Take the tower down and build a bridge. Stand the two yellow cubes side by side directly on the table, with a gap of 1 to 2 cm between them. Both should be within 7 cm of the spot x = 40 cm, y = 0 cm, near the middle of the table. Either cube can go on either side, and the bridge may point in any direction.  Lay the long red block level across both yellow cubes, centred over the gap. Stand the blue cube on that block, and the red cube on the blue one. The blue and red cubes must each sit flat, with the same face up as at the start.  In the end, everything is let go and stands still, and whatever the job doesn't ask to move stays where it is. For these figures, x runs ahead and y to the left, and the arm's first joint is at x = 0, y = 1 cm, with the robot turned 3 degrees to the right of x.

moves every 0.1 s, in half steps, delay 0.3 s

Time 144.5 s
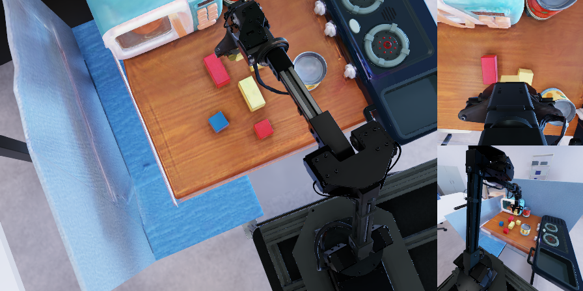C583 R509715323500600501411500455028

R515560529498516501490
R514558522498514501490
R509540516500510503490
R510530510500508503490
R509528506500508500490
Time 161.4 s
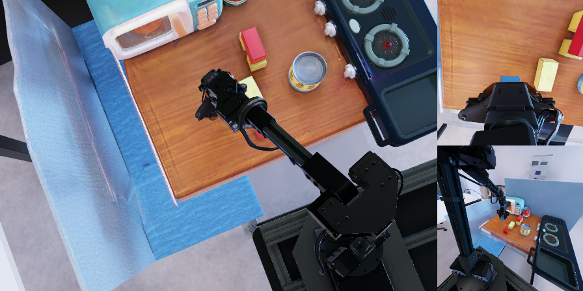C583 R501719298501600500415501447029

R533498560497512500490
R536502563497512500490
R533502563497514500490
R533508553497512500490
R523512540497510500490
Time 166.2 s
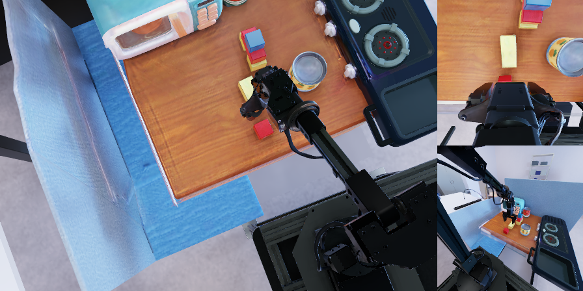C583 R519720292501600499409501458050

R496524488502496499500
R497522490
R498518491
R498520491499496498500
R498520494
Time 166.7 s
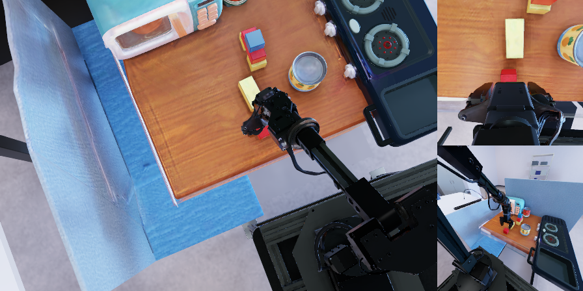C583 R520725287501600501410501456050

R498518494
R498510497
R496500501498498501500
R496498501
hold
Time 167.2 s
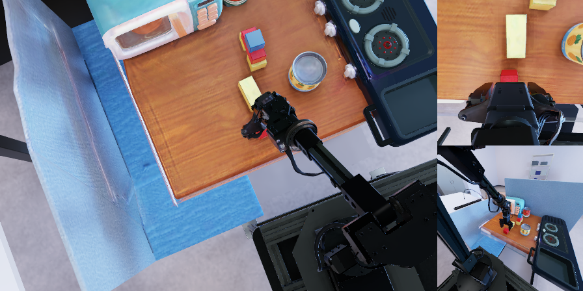C583 R520728287501600500410501456050

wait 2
R496518495
R496536491498498501500
R496542491
R498540491
R498528494497498500490
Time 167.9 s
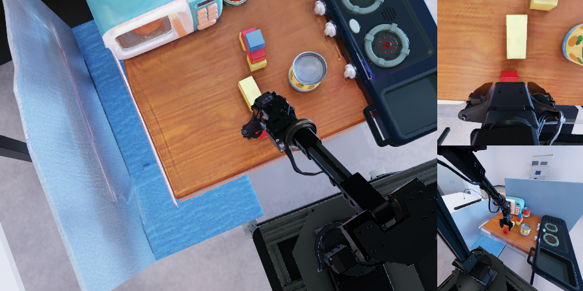C583 R520730287500600501411501455050

R498520494497498500490
R498510494498500501470
R496506495498498501475
R498504497500498500486
R498502497500500500489
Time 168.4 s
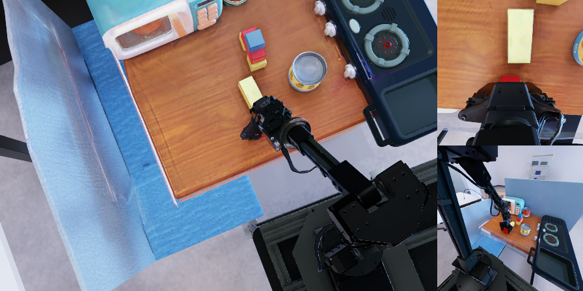C583 R520736286501600500411501454031

R498504497500500500489
R498502497500500500489
R495472504501502502490
R493444510504504502490
R496416521503506500490
R495398536507508502490
R495404552504508502490
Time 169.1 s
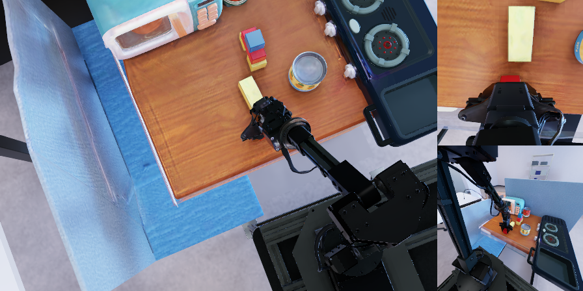C583 R520733285502600497411501455028

R494414565501506502490
R495436569501506502490
R495454569501506502490
R497470562497506500490
R497482568497506500490
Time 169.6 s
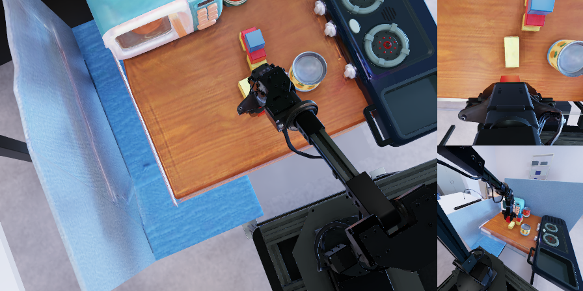C583 R517711298500600501409501458028

R498492572498506501490
R496498571497506500490
R499506561497506500490
R499512551497506500490
R500514540
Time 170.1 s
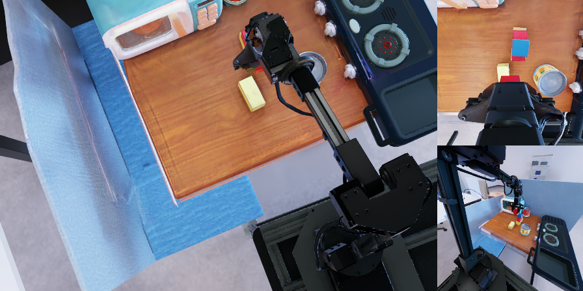C583 R515706315500600501408501461029

R502512532
R500510523500504500490
R502512516
R503512513
R503514513
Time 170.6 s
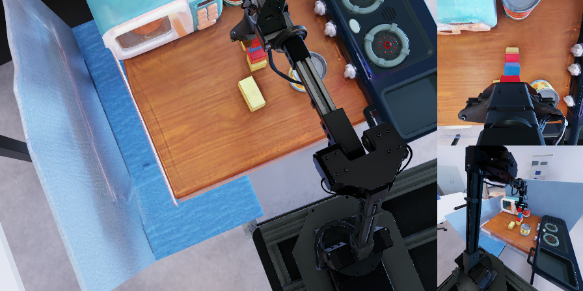C583 R514708324501600500407501463029

R501514512501504502490
R500510510
R501504504
R502502499500502500490
hold
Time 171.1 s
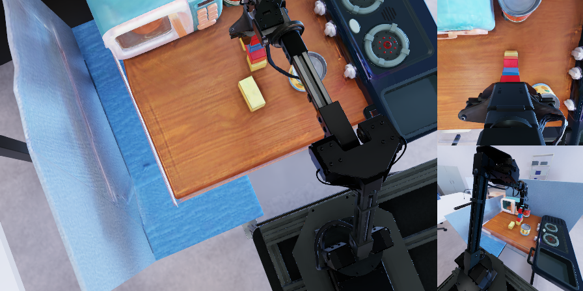C583 R514711326501600499407501463029

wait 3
R502514499500500497490
R501528494500500493490
R501528494
R499524496
R500514497500500500514
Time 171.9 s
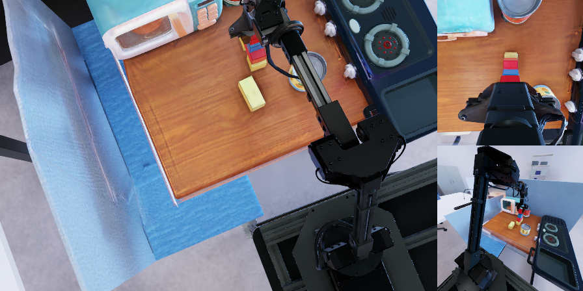C583 R514712326501600500406501465029

R499508498500500500512
R499508498499500498509
R497504500
R499504498
R499504498
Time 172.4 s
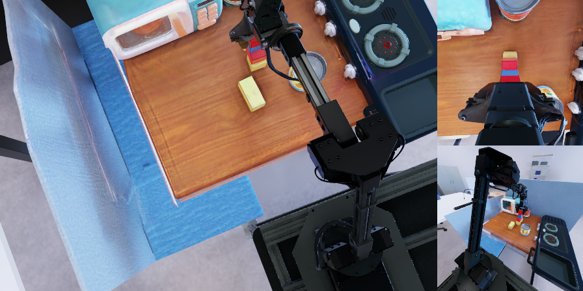C583 R514715325502600500406501465039

R497474502501500502511
R498444504504500502511
R500430500503500500507
R502424496
R513434480500498500500
R520448464499498498500
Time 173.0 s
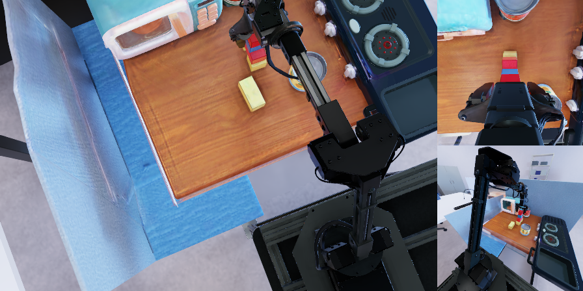C583 R514709325502600499406501465050

R522462466
R520472470
R509486486
R498496494498500501500
R495500496
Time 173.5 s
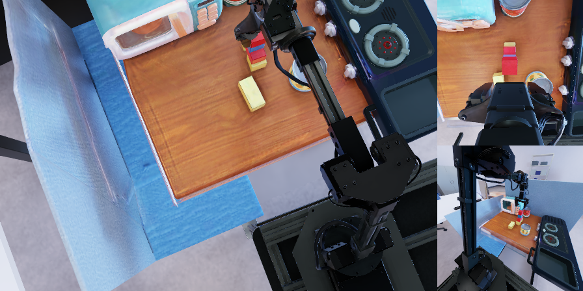C583 R517698320501600500406501466050

hold
hold
hold
hold
hold
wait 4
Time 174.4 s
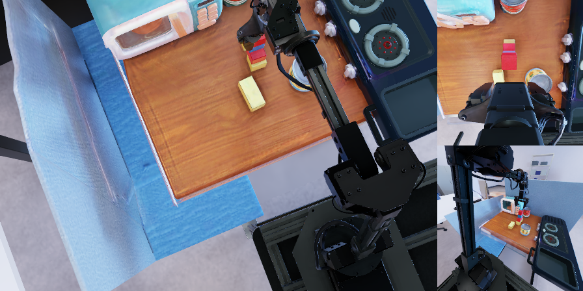C583 R517697319501600500406501466050

hold
hold
hold
hold
hold
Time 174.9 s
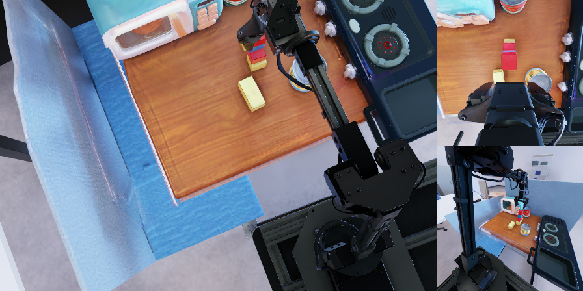C583 R517697319501600500406501466050

done
